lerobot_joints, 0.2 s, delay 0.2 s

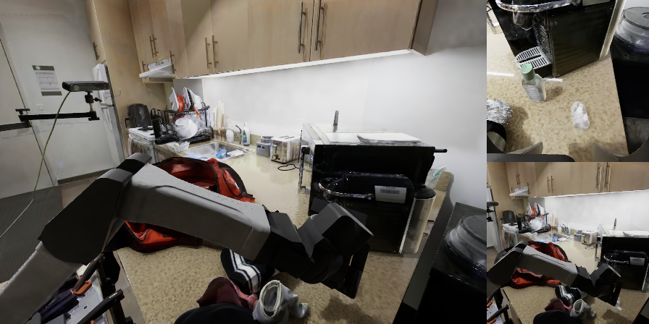R joints -38 137 111 -14 -36 -26, 529 -304 89, 85 9 -52, 10 -99 -1, 65. Camera 161 -434 471, 63 70 -33, 74 -67 -3
{"j1.pos": -37.8, "j2.pos": 137.2, "j3.pos": 110.5, "j4.pos": -13.6, "j5.pos": -36.2, "j6.pos": -26.1, "grip.pos": 88}

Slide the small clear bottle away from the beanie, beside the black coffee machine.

{"j1.pos": -37.8, "j2.pos": 137.3, "j3.pos": 110.4, "j4.pos": -13.6, "j5.pos": -36.1, "j6.pos": -26.1, "grip.pos": 89}
